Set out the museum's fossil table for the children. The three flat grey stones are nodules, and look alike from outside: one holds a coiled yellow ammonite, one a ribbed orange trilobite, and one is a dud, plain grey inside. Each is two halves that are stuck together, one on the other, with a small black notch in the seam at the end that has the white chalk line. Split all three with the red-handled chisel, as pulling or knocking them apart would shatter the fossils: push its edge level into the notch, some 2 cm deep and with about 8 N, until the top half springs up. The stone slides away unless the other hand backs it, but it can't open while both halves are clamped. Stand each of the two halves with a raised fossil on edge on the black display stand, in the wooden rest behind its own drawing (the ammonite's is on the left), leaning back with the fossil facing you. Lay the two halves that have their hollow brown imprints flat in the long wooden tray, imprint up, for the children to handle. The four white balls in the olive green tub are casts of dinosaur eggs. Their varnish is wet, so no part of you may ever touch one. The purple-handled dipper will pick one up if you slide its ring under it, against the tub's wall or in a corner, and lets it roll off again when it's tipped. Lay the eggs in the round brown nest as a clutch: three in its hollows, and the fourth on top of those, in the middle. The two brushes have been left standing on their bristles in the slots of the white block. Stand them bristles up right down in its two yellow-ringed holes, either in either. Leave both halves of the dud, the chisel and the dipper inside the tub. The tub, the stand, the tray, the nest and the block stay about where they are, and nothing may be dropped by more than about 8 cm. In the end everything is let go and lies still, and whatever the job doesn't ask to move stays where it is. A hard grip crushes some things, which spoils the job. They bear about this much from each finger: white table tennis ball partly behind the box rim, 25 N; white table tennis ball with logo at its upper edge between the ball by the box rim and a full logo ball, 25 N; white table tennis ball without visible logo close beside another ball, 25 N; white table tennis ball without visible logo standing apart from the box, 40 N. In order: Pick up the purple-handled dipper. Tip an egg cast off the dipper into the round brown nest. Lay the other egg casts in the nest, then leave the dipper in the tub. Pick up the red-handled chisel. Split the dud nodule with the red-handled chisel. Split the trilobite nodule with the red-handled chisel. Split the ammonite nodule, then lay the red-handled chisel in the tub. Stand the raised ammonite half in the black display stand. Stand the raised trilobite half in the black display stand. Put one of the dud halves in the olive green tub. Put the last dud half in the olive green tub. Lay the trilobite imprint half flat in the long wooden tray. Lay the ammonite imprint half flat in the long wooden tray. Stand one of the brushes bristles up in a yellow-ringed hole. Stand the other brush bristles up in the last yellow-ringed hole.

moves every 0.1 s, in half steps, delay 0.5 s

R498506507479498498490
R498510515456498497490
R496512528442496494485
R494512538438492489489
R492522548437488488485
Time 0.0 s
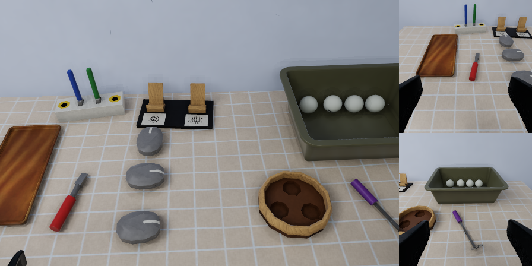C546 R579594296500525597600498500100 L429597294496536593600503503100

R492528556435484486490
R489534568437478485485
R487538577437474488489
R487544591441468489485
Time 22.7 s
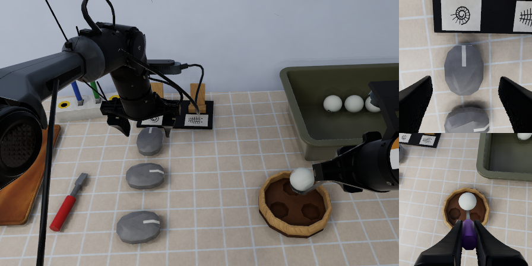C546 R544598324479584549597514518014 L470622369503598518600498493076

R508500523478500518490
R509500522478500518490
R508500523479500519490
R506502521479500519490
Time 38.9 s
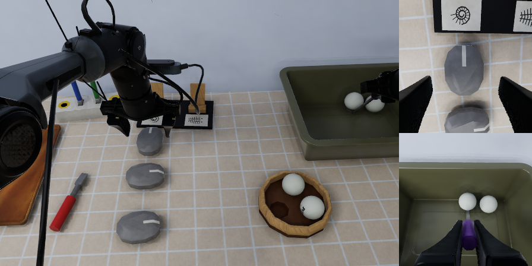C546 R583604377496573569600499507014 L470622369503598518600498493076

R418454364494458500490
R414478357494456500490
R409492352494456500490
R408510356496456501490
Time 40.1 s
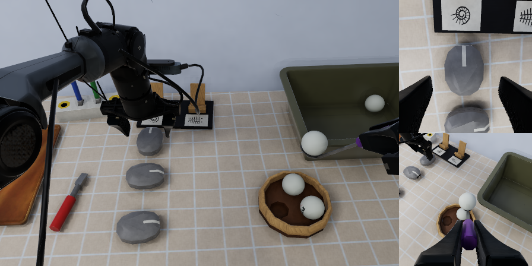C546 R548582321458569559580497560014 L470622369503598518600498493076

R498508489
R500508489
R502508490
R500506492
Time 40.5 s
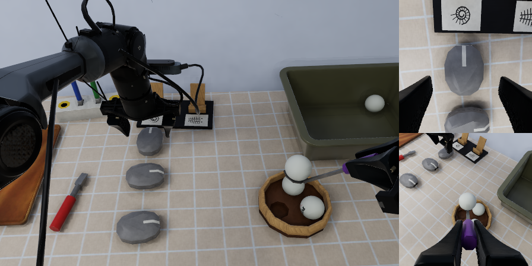C546 R544584316454569556575498566014 L470622369503598518600498493076

R499504493
R499502496
hold
hold
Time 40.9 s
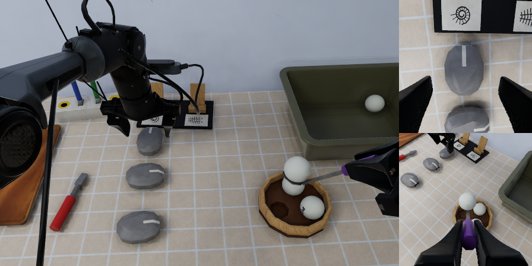C546 R544584315453569555575498566014 L470622369503598518600498493076

hold
hold
hold
R487526504498500483490
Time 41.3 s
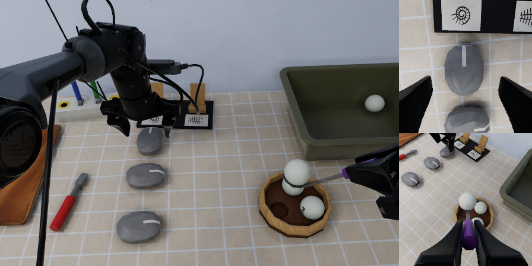C546 R544584315453569555575499566014 L470622369503598518600498493076

R474550507493500466490
R468568516492502453490
R469568526495504450490
R469542526500504459490
R471520524503504468490
R474504519501502472490
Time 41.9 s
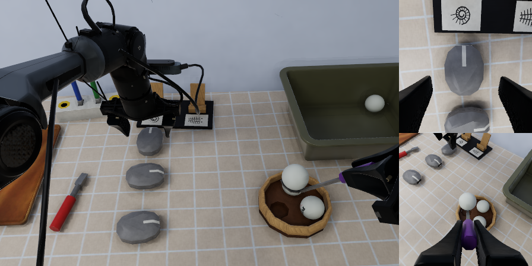C546 R542588313457575551574496567014 L470622369503598518600498493076

R478500512501502472490
R480498511501502472490
R481498509500502473490
R480498508500502473490
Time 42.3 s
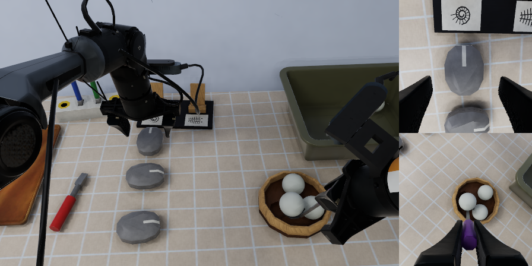C546 R537598315479585548571479568014 L470622369503598518600498493076

R480500508500502473490
R480502508500502473490
R480502508500500473490
R481504509500500473490
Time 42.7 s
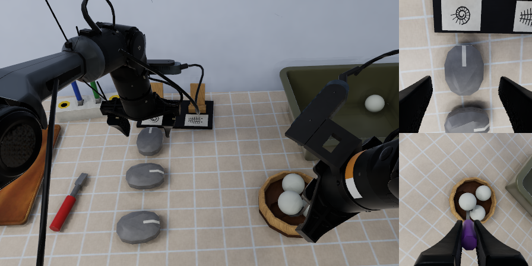C546 R533599316493588547567469567014 L470622369503598518600498493076

R483504508501500475490
R486502508501502477490
R487502507501502480490
R491500505501502486490
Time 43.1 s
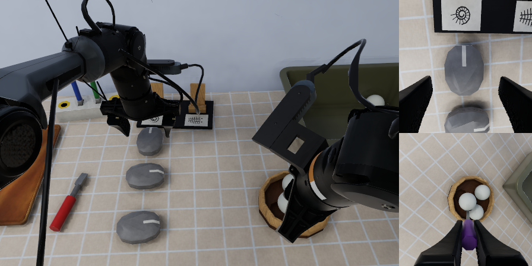C546 R530599316506588546562460568014 L470622369503598518600498493076

R494500505502500490490
R497500506500500494490
R498500507
R510494505
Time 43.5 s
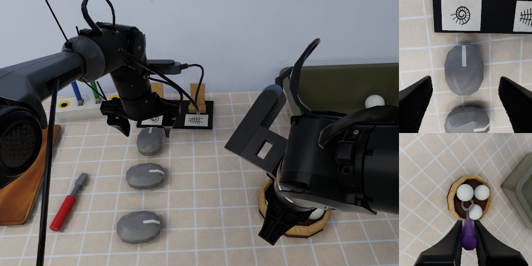C546 R527600316517587546556453568014 L470622369503598518600498493076

R523488504
R535466503501500513490
R547448500503500527490
R553438508504502537490
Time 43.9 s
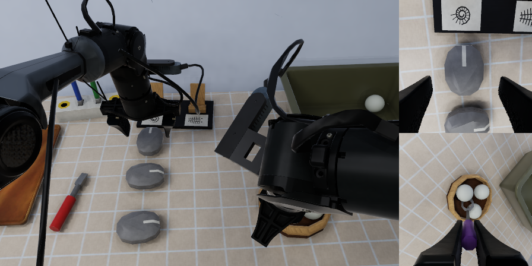C546 R526600316520587546555452568014 L470622369503598518600498493076

R553436516505504541490
R570438544510512537490
R587442567511520533490
R600446585514526530490
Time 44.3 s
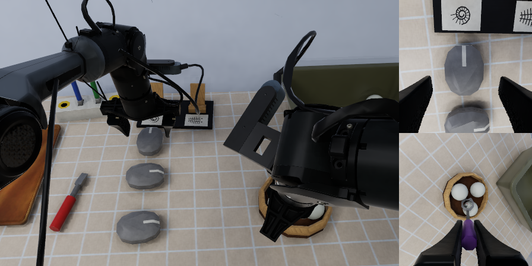C546 R531595316516587546558454567014 L470622369503598518600498493076

R604446592516528529490
R604454600519530529490
R605464605520532530490
R608486607520532530490
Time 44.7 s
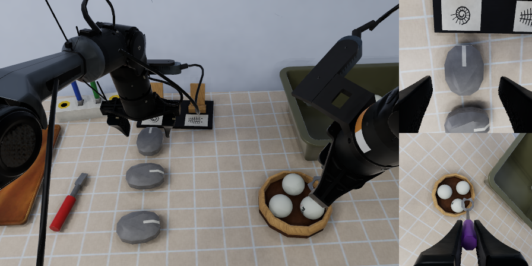C546 R544585322502588548572465560014 L470622369503598518600498493076

R612502609520534530490
R608516607520532528490
R604526603520532528490
R593540591519528523490
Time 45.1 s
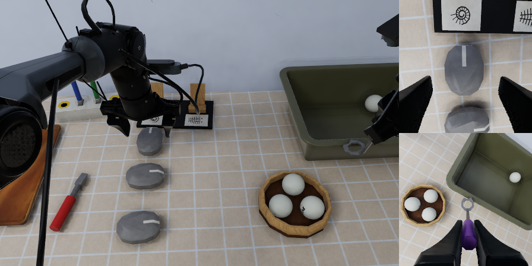C546 R563579336499584554587474542014 L470622369503598518600498493076

R583552581518526519490
R567550566516520515490
R557544556515518510490
R544530541511512506490
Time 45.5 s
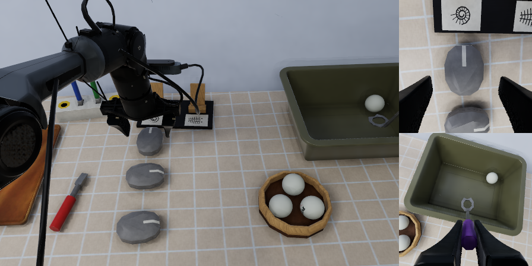C546 R581584352497581559597488522014 L470622369503598518600498493076

R533520530508510503490
R523508519507506502490
R516498515507506499490
R514492512506504497490
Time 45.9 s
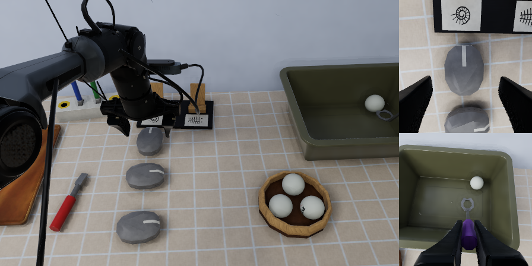C546 R592593362496577564600498510014 L470622369503598518600498493076

R512492510506504497490
R512492510506504497490
R512492510506504497490
R510494507
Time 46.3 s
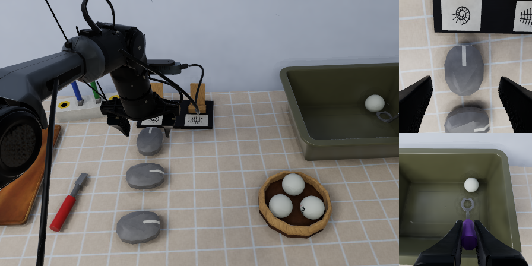C546 R594597364495576565600500507014 L470622369503598518600498493076

R508496506
R506498503
R504498502
hold
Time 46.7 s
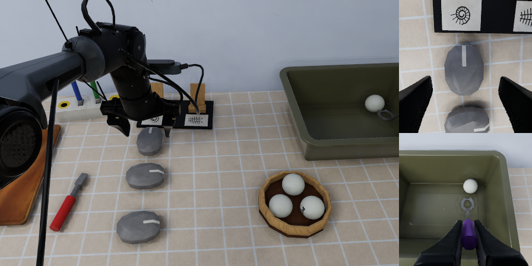C546 R595597365497575566600499506014 L470622369503598518600498493076

hold
hold
hold
R498524507
